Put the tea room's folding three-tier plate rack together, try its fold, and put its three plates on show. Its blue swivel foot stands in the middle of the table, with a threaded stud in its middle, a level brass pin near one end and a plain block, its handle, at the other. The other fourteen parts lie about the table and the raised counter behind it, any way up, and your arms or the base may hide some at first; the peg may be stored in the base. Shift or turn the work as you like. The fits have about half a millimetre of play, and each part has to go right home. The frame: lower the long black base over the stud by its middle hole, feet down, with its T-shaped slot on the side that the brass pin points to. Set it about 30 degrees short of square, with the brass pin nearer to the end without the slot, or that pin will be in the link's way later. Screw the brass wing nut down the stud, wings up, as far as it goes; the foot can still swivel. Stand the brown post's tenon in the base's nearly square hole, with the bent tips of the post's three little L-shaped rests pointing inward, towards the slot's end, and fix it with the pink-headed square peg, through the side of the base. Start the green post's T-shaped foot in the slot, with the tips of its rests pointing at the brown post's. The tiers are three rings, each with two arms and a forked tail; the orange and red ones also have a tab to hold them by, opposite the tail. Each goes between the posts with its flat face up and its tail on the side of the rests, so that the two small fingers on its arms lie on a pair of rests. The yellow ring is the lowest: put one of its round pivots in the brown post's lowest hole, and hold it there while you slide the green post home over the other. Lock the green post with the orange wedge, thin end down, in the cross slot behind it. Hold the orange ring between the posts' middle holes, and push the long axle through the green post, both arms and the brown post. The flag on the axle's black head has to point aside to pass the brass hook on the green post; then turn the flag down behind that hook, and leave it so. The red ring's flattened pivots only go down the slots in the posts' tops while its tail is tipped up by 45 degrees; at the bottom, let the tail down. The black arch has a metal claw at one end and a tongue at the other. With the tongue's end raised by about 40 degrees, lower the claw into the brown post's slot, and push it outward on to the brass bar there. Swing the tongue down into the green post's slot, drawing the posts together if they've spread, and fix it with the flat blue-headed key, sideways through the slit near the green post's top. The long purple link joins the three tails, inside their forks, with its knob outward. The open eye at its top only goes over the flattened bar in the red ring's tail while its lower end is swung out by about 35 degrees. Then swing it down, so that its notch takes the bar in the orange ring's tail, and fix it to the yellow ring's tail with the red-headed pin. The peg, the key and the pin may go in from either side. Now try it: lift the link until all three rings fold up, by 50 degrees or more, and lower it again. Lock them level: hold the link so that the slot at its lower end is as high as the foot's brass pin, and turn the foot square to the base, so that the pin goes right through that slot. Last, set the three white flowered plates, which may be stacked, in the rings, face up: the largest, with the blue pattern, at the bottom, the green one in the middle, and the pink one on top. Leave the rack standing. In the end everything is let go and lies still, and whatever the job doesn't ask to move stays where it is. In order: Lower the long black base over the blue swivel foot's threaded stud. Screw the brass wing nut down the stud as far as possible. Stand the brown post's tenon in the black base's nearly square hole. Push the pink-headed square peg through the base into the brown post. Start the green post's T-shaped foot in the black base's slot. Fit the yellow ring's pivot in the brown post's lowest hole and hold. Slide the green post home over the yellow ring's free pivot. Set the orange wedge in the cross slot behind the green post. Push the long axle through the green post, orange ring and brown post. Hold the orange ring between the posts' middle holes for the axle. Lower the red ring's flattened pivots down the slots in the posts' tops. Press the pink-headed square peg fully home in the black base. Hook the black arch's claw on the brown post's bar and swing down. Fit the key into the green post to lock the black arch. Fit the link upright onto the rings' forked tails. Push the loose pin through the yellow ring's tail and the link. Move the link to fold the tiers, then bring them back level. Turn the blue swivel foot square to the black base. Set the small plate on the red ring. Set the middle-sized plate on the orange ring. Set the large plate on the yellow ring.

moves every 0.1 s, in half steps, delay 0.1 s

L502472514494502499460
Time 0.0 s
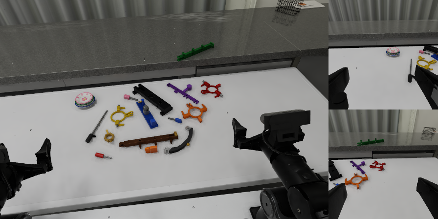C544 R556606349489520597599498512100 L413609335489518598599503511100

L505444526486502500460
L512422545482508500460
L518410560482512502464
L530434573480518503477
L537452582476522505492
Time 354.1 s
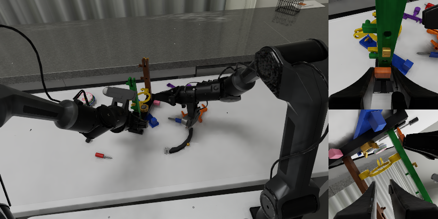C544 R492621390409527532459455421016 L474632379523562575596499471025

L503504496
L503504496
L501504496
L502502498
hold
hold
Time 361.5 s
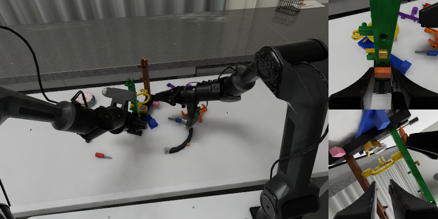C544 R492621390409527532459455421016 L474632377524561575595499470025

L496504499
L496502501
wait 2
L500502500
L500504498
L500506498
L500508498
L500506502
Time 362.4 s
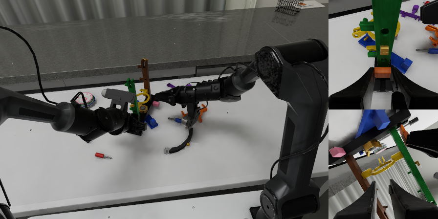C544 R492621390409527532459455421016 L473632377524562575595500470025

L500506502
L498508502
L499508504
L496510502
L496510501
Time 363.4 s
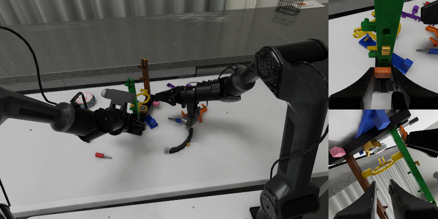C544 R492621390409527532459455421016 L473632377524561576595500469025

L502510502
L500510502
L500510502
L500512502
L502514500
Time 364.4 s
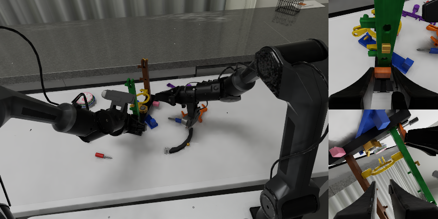C544 R492621390409527532459455421016 L473634377524561575595499470025

L500510498
L498510498
L498508498
L498508498
hold
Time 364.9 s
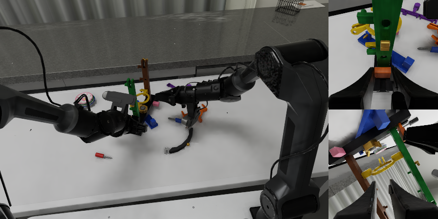C544 R492621390409527532459455421016 L473635377524562575595500470025

hold
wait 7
L500504500
L500510500
L500514500
L500518502
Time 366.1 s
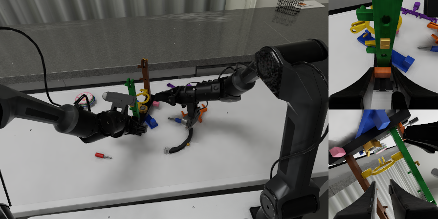C544 R492621390409527532459455421016 L473636377524561575595499470025

L498516502
L498512502
L498508502
L496506502
L496506502
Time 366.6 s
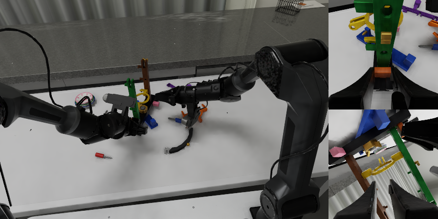C544 R492621390409527532459455421016 L473637377524562575595499470025

L496506502
L498504502
L498504500
L498504500
L498504500
hold
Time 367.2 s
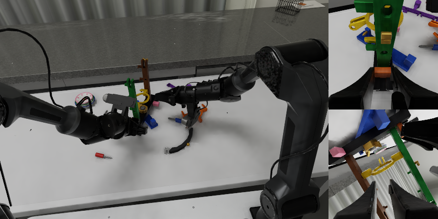C544 R492621390409527532459455421016 L473637377524561575595499470025

hold
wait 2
L500508500
L500512500
L500512498
L501512496
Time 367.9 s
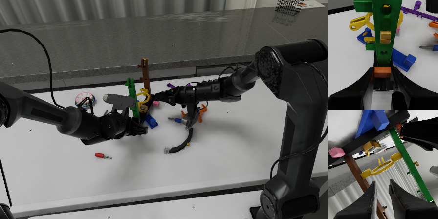C544 R492621390409527532459455421016 L473637378524560576595500470025

L501512494
L501512494
L501510494
L499512494
L499512494
L501512494
L501512494
L501512494
L501510494
L499512494
L501512494
R503488506491510507500 L501512494494500501514
R505474509481520512500 L501512494494500501512
R510466515474530517500 L501510494494500501509
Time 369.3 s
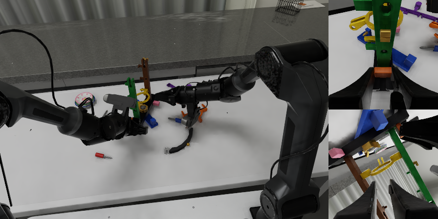C544 R493621390409526533458453423016 L473638378523561576595501470031

R514458518470534520500 L504494498
R516458518471534522500 L504488499
R518460518471534522500 L502490500
R520462518471532524500 L502488502
R522462515471532524500 L502488504
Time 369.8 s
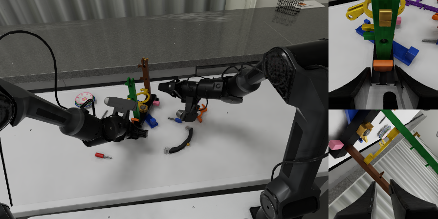C544 R496614394416523549450433445016 L473640376523563574595500470036

R524462515471532524500 L502490504
R524464513471532526500 L500494502
R526466513471532526500 L500496502
R526466513471530528500
R528468511473530528500
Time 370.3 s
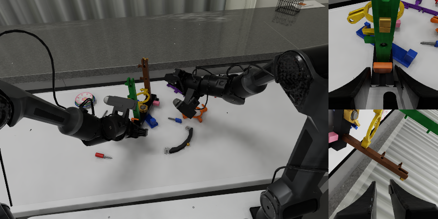C544 R501608397426521564452417472016 L473639377523563574595500470036

R529468508474530530500
R531470506474528530500
R531470506474528530500
R531472506474528530500
R531474504474528532500
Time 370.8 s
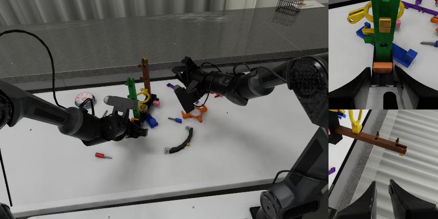C544 R508602399439521577467406500016 L473639377523563574595500470036

R533476502474528532500
R532476500474526534500
R532478500474526534500
R532478498474526534500
R532480496474526534500
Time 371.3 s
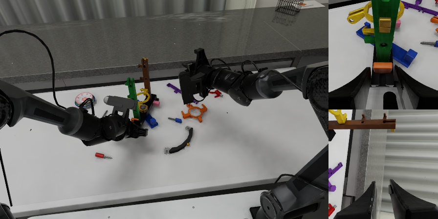C544 R515599399451524584488403520016 L473639377523563574595500470036

R532482496474526534500
R529484494476524533500
R529486492476524533500
R529486488476524533500
R529488488476524535500
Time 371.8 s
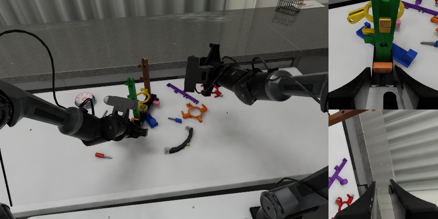C544 R523596398463529588515408536016 L473639377523563574595500470036

R528488486476524535500
R528490486476522535500
R526492484476522533500 L497490490
R526494483476522533500 L493480477
R528494480476522531500 L478470469496502501500
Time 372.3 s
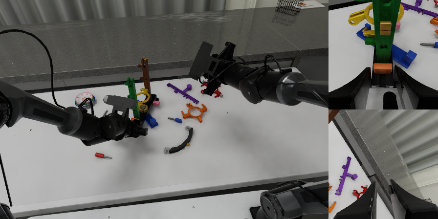C544 R530593394472536589544422545016 L473638377523562575596499471036

R528494480476524533500 L467470462490506503500
R524496481478522529500 L450490484481510507500
R522494483481520525500 L432508507475512509500
R516494486483516522500 L432520517473514512500
R516492484483516522500 L431522511467514512500
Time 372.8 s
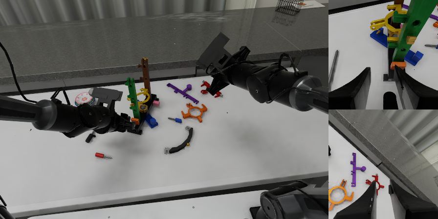C544 R536593388479547586568444547016 L461632377524568570595498469036

R516488482483516522500 L428526503461512513500
R515486488486514518500 L441526494463508513500
R516486484484516520500 L443528479457506514500
R521488477481520523500 L443534465449502513500
R524488467475524527500 L445534453443500513500
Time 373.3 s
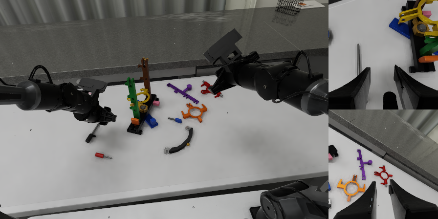C544 R538593382480554582580461545016 L449632379521580555594499465036

R525488460473524528500 L453530446439496512500
R525488456473524526500 L458526439441494514500
R523490459474522519500 L462524438445492513500
R520492469478518515500 L468522442453492512500
R519494477481516509500 L473526447461492511500
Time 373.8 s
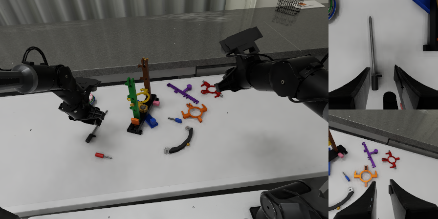C544 R542591371480564574592486536016 L440633373512594530595497469036

R518496484485512506500 L476528453465492511500
R517496488488512504500 L478530454469494508500
R515498492490510501500 L482528456471494508500
R515498494490508499500 L484526456472496506500
R514498496492508497500 L484524458472496506500
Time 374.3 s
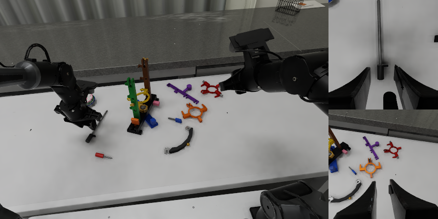C544 R544590365480569569595497530016 L436635371506598520596500474036

R516498496492508497500 L484524456472496506500
R516498498492508499500 L482524456473496508500
R515500504493506495500 L486522457474496505500
R511500509495504493500 L491520461476496505500
R510502513497504492500 L493518461478498503500
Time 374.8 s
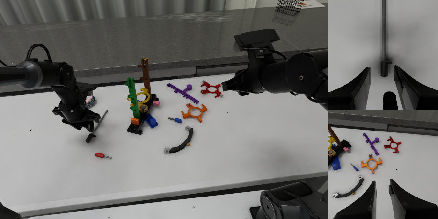C544 R545589362480571567596501527016 L434636370504599516597501476036

R510502515497502492500 L493518461478498503500
R512502515499502492500 L495518460478500503500
R510502515499502492500 L495516460480500503500
R510504513499502492500 L496512466482500502500
R507502509499502494500 L497510474488500502500
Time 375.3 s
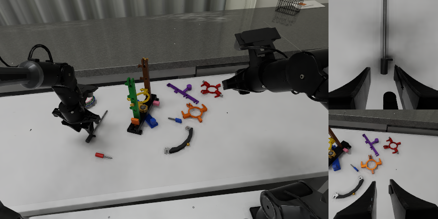C544 R545588363481571568596500527016 L434637368503599513597500476036

R503504506 L498508482492500501500
R501504504 L499504490
L499504492
L499502496
hold
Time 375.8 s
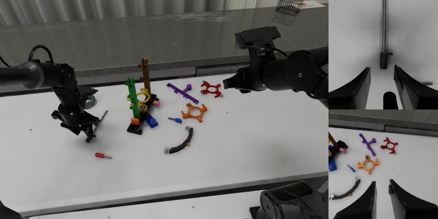C544 R546588363483571568597498526016 L434638366502600509597500476036

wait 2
L502516500500500500492
L502526502500500502492
L505532505
L505526509
L506520511
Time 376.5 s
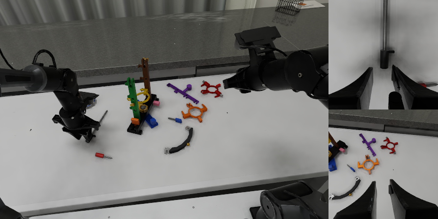C544 R546588363483571568597498526016 L433642364501600506597500477029

L506516511
L506516511
L505516509
L505518509504502501500
L505512507
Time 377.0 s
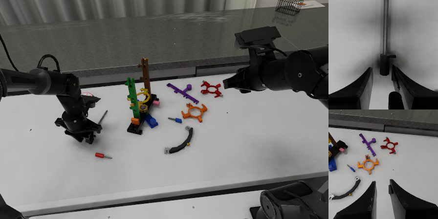C544 R546588363483571568597498526016 L433646365501600506597500477029

L505506507
L505500507
L505500507
L505498507
L505498507
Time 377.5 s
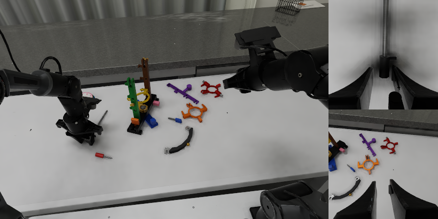C544 R546588363483571568597498526016 L434647365501600506597501477029

L503500508
L501498506
L501498504
hold
hold
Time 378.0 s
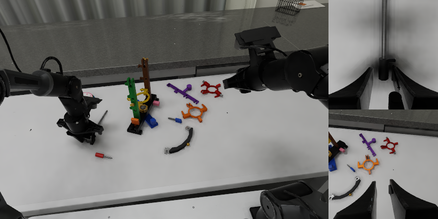C544 R546588363483571568597498526016 L434647365501600507597501476029

L500500502500500500471
L500500502500500500471
L500500502500500500486
L500500502500500500487
L500500502500500500487
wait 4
R498496514511492491500
R496494529522484481500
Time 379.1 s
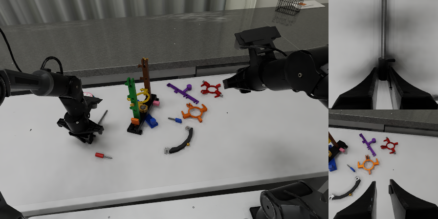C544 R546588364483571568597498526016 L434647366501600508597501476013

R493490537529478474500
R491494538530476470500
R489494536532476470500
R486490534532476470500
R486486532534476469500
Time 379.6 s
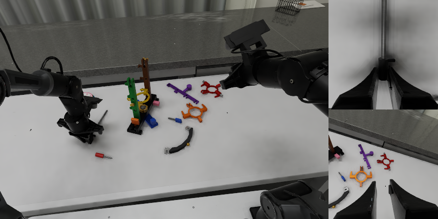C544 R544585371483559579590476537016 L434647366501600508597501476013

R484484530534476469500
R481482527534478469500
R479480525534478469500
R477478523534478469500
R477474521537478471500
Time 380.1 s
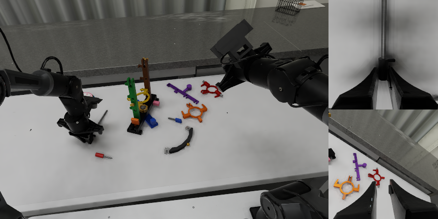C544 R540582378481544588573447543016 L434647366501600508597501476013

R474472517537478471500
R472470514537478471500
R469470512537478471500
R469468510537478473500
R469466506537478473500
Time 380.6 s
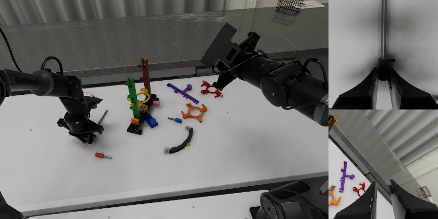C544 R534577382474528592553424538016 L434647366501600508597501476013

R466464504537478475500
R464464501539478475500
R464464499537480475500
R466464498539482477500 L500478498
R465462496539482477500 L500454498
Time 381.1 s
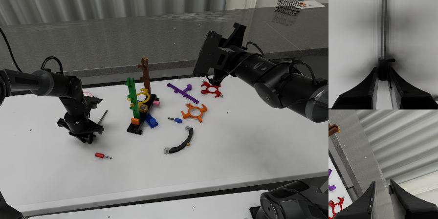C544 R527572384464513592531408525016 L434647366501600508597501476013

R467462496536482481500 L504428499502500498490
R469462494534484481500 L508412497505498493490
R477466493528488486500 L510424497505498493490
R481462494529490488500 L521426493510498485490
R481456494529490490500 L533422492515500478490
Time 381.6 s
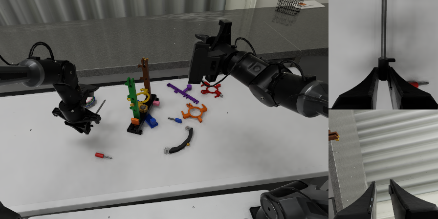C544 R520568384453501588512401507016 L435633366503599511597500476013

R481456494529490490500 L537422493519500475490
R479454493531490490500 L539420491521502473490
R479454493533490490500 L541422489523502473490
R483456494531490492500 L537432489521502475490
R483454494531490490500 L539432489521502473490
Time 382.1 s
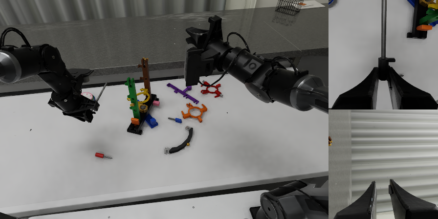C544 R514564384445493583501400492016 L442619365518596523596489474013

R483452494533490490500 L541428489525504473490
R489456495529494492500 L537436491521502475490
R490456497531494492500 L544436496525504475490
R490454499533494492500 L551432502527504472490
R494456499529496494500 L545442506525504475490
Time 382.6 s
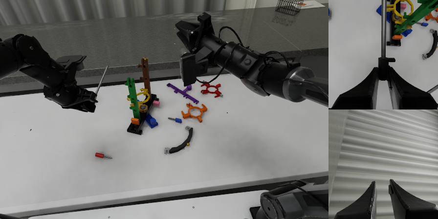C544 R507560384435484574490405471016 L449604361533587536592478468014

R494456497531494492500 L552436515529504472490
R492456497533494492500 L559432521533504472490
R496458497529496494500 L553438523529502474490
R496460497529496494500 L556434527531502474490
R496460497531496494500 L561428532533502472490
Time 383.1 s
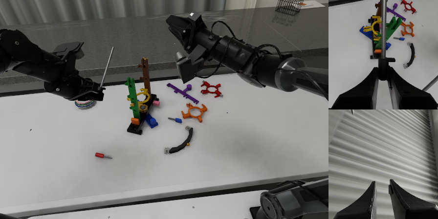C544 R503557384427479565484413454016 L457595361545577545588472461014

R498460496528496496500 L557430533533500472490
R498462496530496496500 L559424537532498470490
R498462496530496496500 L562418540534496469490
R499462496530496496500 L557420539532496470490
R499462496530496498500 L560414543534494469490
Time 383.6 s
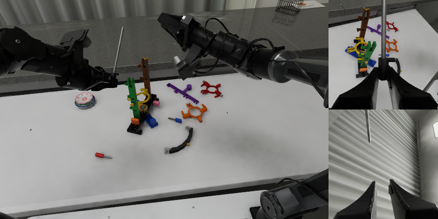C544 R498555383419475553481425437016 L469586364556562554582468452014

R499464496530496498500 L560412547534492469490
R500464498528498498500 L559414547532492470490
R506464499521502503500 L540434541523490475490
R506464501517504504500 L533444540519490477490
R506464503515504506500 L531446538517488478490
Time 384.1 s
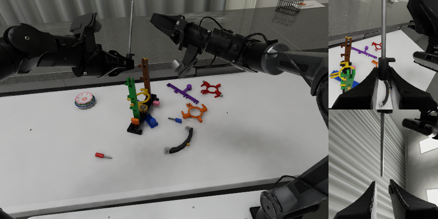C544 R494555382413474542482438424016 L480576368564546562577465446014

R504462503515504506500 L529446539518488480490
R504462501513504506500 L525448535518488480490
R506462501513504508500 L519452534516488482490
R508462501511506509500 L514454530514488484490
R508462499509506509500 L512456529514488484490
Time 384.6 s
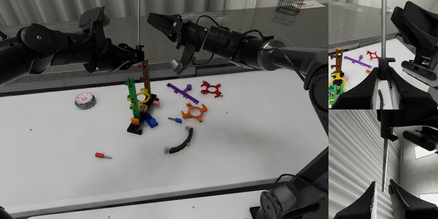C544 R492555382411474536483445418016 L486572371567537565575463445014

R508462499509506509500 L510456529514488484490
R508462501509506509500 L510456529512488486490
R508462501507506511500 L508458527512488486490
R510462501506506511500 L503462524510488487490
R514462500506508511500 L497466523511488491490
